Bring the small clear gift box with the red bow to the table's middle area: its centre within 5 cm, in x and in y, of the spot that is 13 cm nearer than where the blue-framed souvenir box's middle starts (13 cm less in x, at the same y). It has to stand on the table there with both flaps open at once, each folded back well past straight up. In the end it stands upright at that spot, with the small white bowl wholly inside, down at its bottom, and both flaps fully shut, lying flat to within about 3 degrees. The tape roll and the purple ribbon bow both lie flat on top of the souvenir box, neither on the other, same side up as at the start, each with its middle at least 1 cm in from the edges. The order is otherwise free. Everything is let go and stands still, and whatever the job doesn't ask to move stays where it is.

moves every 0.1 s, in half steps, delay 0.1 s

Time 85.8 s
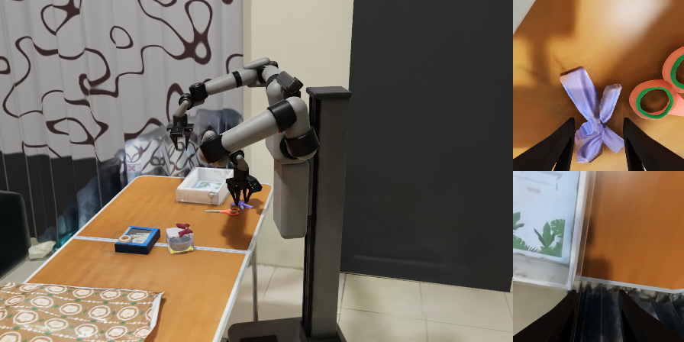C520 R424670776500600499400500500034e510594793 L485708727500600500418500443039e469627649

hold
L500500498498500500495
L500500498498500500495
L500500498498500500490
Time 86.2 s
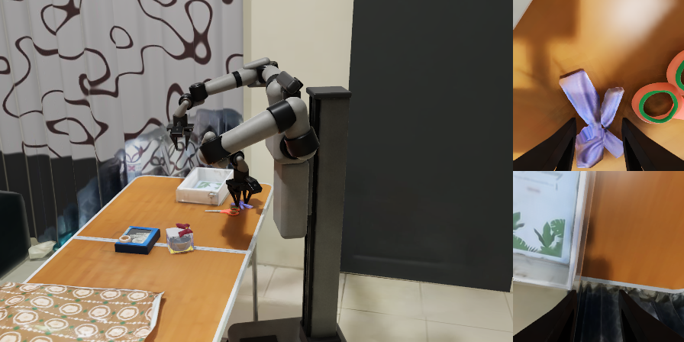C520 R424670776500600499400500500034e510594793 L485709727499600500418500443034e469628649

L500500498500500500490
L500500498500500500490
L500498498500500500490
L502498500500500500490
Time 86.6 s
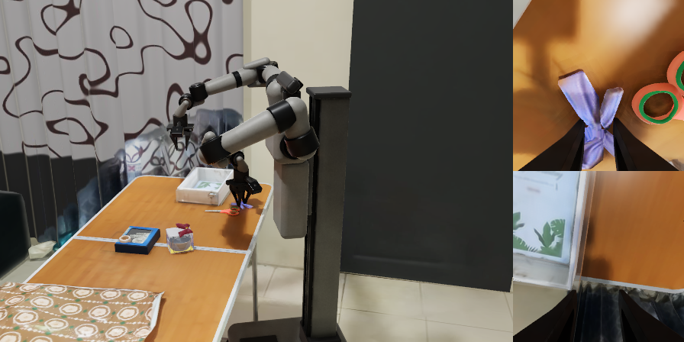C520 R424670776500600499400500500034e510594793 L485709727499600500418500443019e469628649

L500498500500500500490
L500500500500500500495
L500500500500500500495
L500498500500500500495
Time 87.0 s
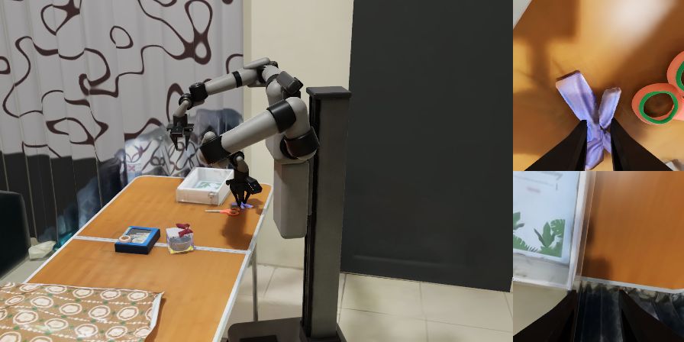C520 R424670776500600499400500500034e510594793 L485709727499600500418500443018e469628649

L500498500500500500505
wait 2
L500484500
L500470500
L500446500
L494430499
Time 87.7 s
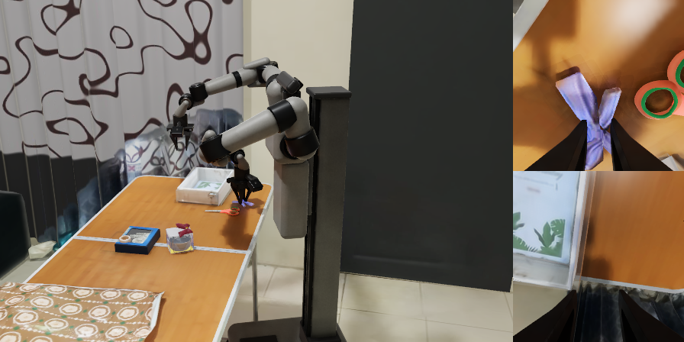C520 R424670776500600499400500500034e510594793 L486705728501600501418501443018e469626649

L491416492
L488412488
L476430476498484502500
L465452466498468502500e518466452
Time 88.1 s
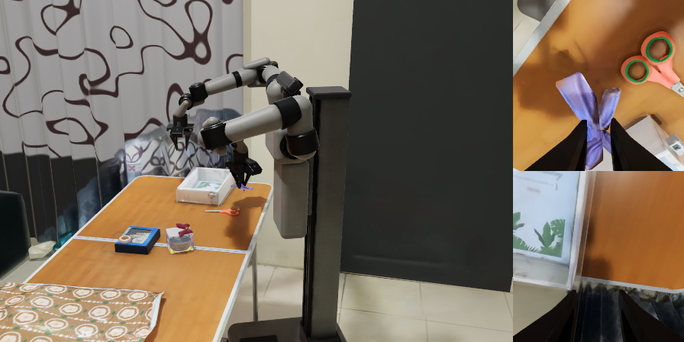C520 R424670776500600499400500500034e510594793 L485689727501600501419502442018e470616645

L450476451498454502500e523480435
L440488445498446502500
L431496438498440502500
L432496436498438502500
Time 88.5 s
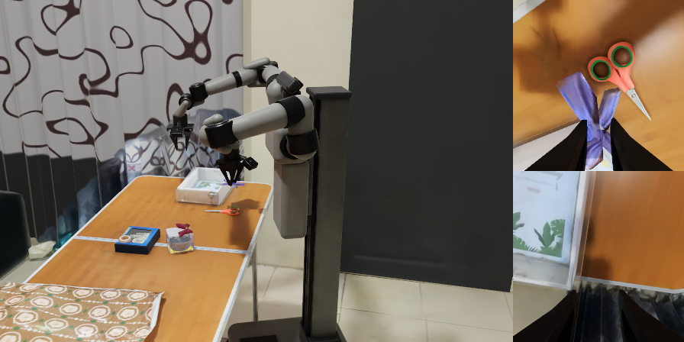C520 R424670776500600499400500500034e510594793 L473685717501600500446501416018e476611632

L432496434500436502500
L432496434500438502500
L434496436500440500500
L437496441500442500500
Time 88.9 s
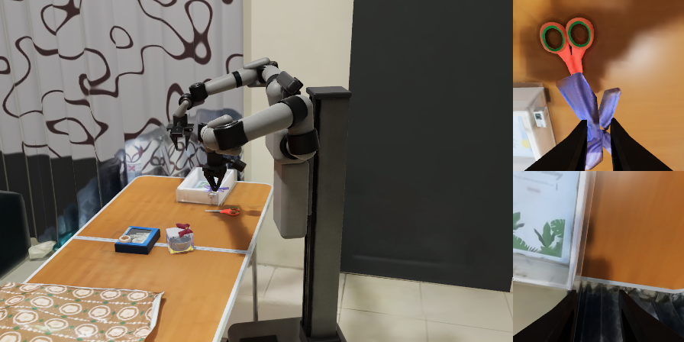C520 R424670776500600499400500500034e510594793 L460685704501600499488499401018e483609622

L442496448500446500500
L445494452500452500500
L454494460502460500500
L459494465502466502500
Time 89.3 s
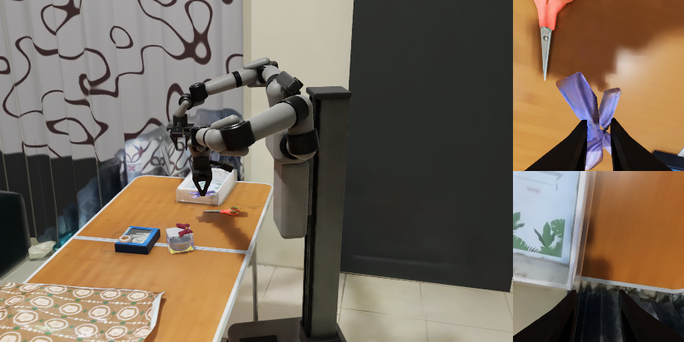C520 R424670776500600499400500500034e510594793 L450685694501600499521499402018e487607617

L467498470502470502500
L468498474502472500500e506506489
L461500469500466500500
L456504460500460500500
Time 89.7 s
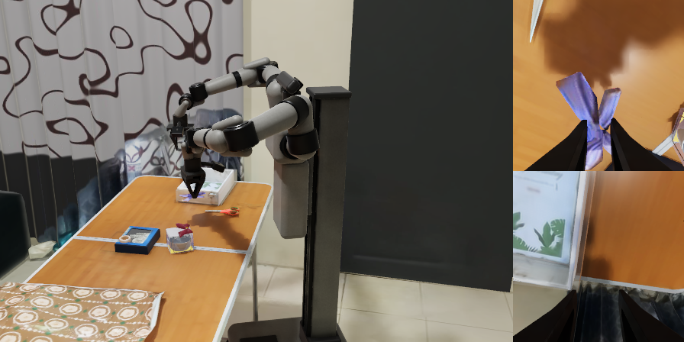C520 R424670776500600499400500500034e510594793 L443684689500600500542500409018e489607614

L448508447500450498500
L441510439500442498500
L434510436500438500500
L435508438500438500500
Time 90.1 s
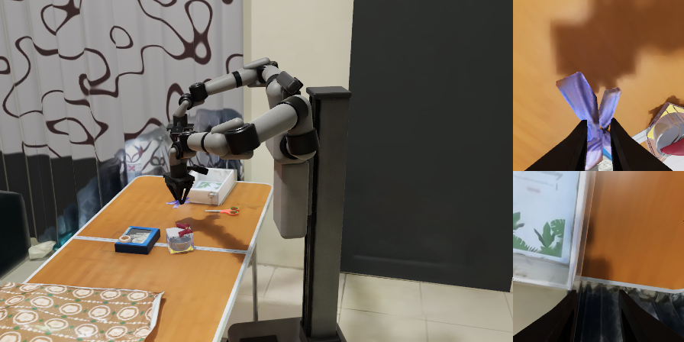C520 R424670776500600499400500500034e510594793 L433686679501600499569499428018e490609613

L437508443502440500500
L438508449502444500500
L448508461502454500500
L455508466502460500500e485526504
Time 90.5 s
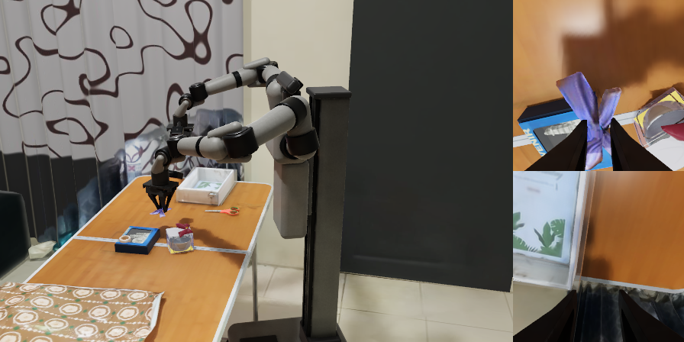C520 R424670776500600499400500500034e510594793 L421688667501600499593499463018e488611613

L462506471502466500500e487524504
L470506473500470498500
L477506478500476498500
L480502484500482500500
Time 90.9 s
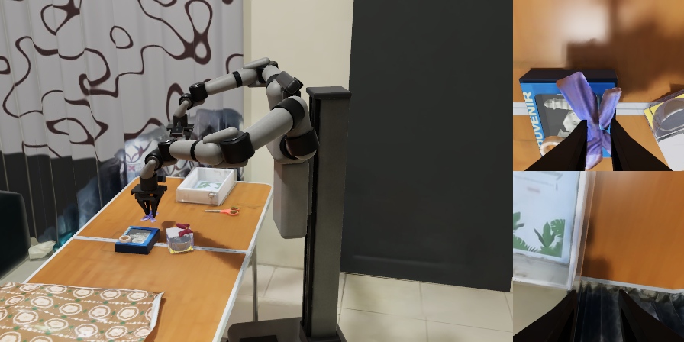C520 R424670776500600499400500500034e510594793 L412690660500600500599500488018e485615615

L478506484500480500500
L473512479500474498500
L478520484502478498500
L485526491502484500500
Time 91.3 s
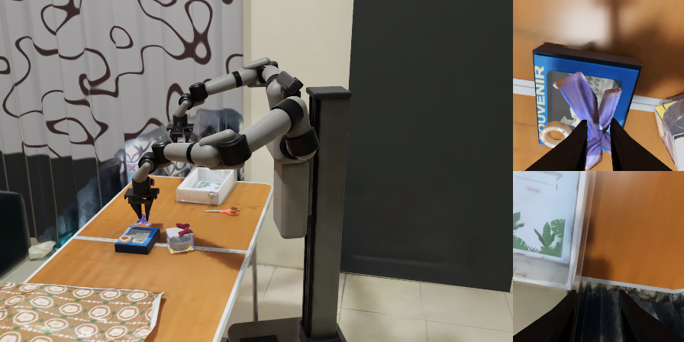C520 R424670776500600499400500500034e510594793 L408691656501600499600499501018e483617616

L494528499502492500500
L496528501
L496528501
L496530501
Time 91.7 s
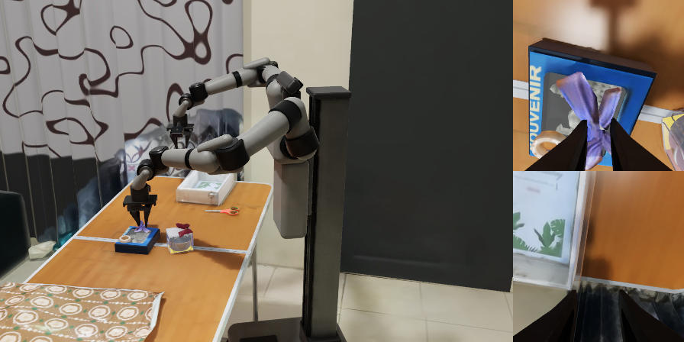C520 R424670776500600499400500500034e510594793 L407697655501600500600499507018e482621617

L496524499
L496516499
L498508500500502502514
L498504502500502502513
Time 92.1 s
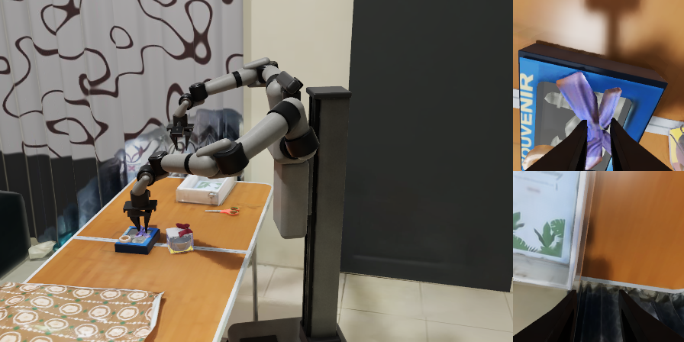C520 R424670776500600499400500500034e510594793 L407701655501600501600499508020e482623617

L496500499500500500509
hold
hold
hold
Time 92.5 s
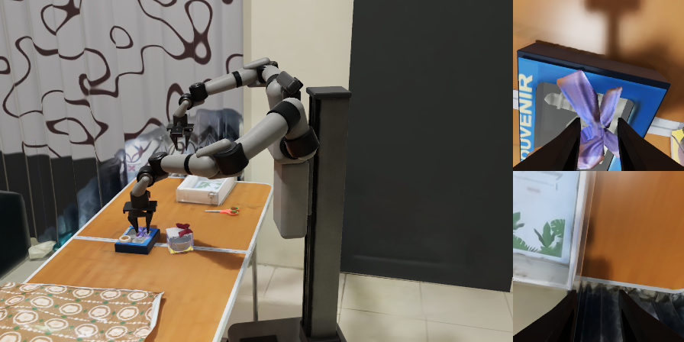C520 R424670776500600499400500500034e510594793 L407702655501600501600499507030e481623617

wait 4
L500488500
L500474500
L502452500
L500430500
L502422488
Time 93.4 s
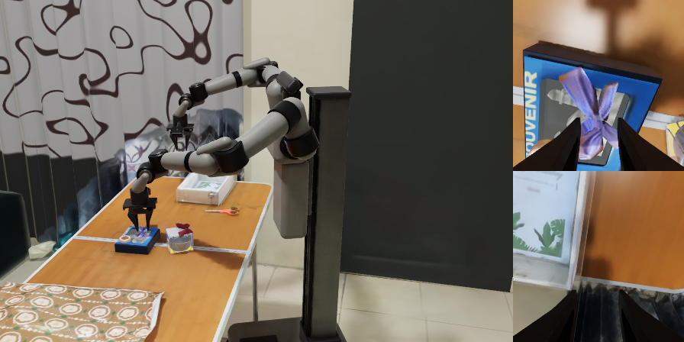C520 R424670776500600499400500500034e510594793 L407695655501600501600498506030e483620616

L506424475
L517440450
L521452437
L526466419
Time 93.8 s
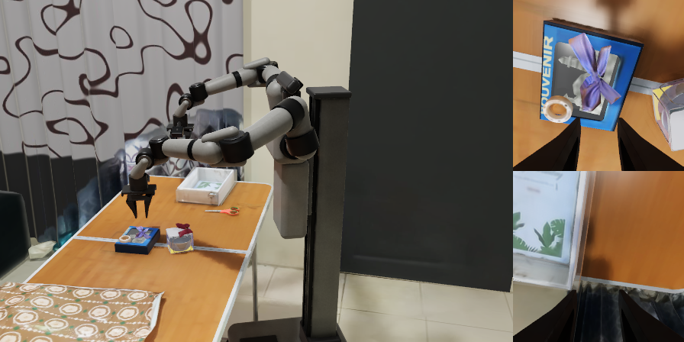C520 R424670776500600499400500500034e510594793 L408685649501600500600499506030e487614613

L529470414
L528474420
L524476429
L519480446
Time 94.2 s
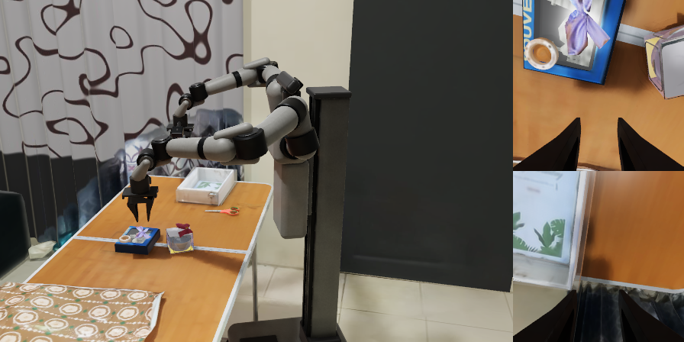C520 R424670776500600499400500500034e510594793 L413680631501600500600499507030e496609606

L518480456
L513484472
L510486479
L507490493
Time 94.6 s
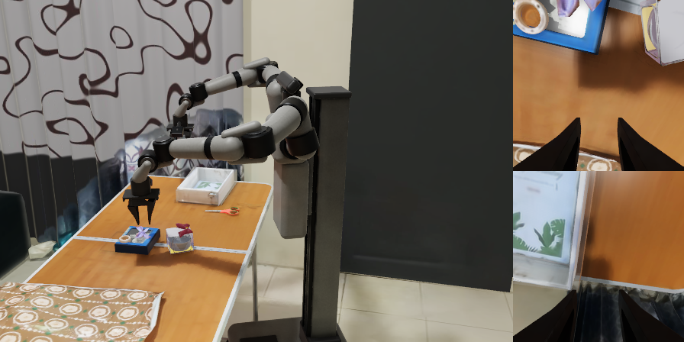C520 R424670776500600499400500500034e510594793 L415679624501600500600499507030e501608604

L504492499
L504492503
L503492505
L503492505
L503492505
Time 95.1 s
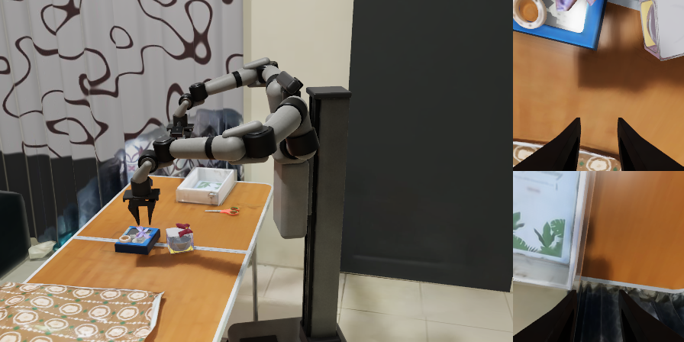C520 R424670776500600499400500500034e510594793 L416678623501600500600499507030e501608603

L502494502
L500496500
hold
hold
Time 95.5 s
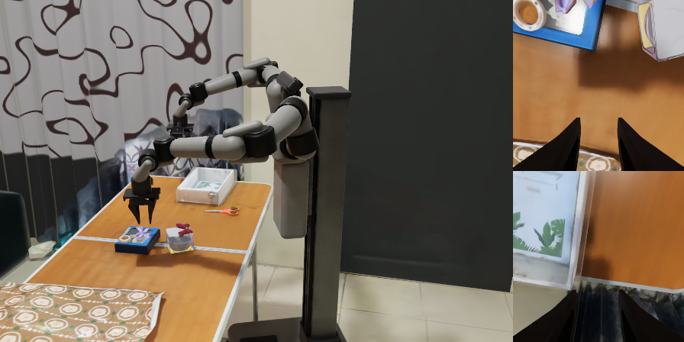C520 R424670776500600499400500500034e510594793 L416678624501600500600499507030e501607603

hold
hold
hold
hold
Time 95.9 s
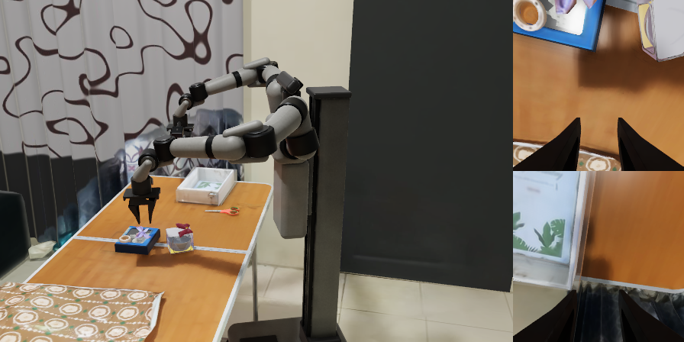C520 R424670776500600499400500500034e510594793 L416678624501600500600499507030e501607603

hold
hold
hold
hold
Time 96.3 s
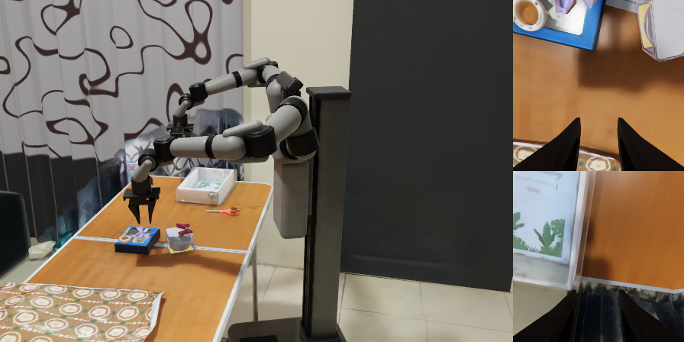C520 R424670776500600499400500500034e510594793 L416678624501600500600499507030e501607603

hold
hold
hold
hold
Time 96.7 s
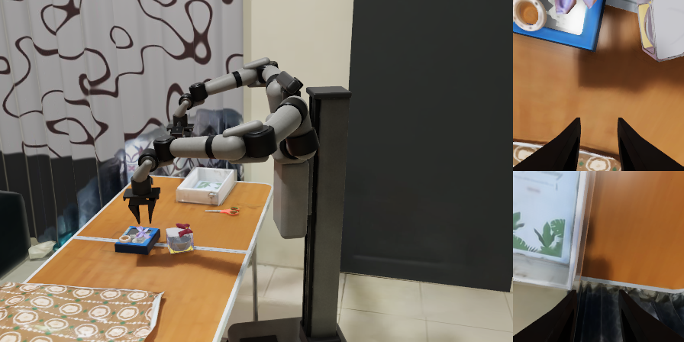C520 R424670776500600499400500500034e510594793 L416678624501600500600499507030e501607603

done
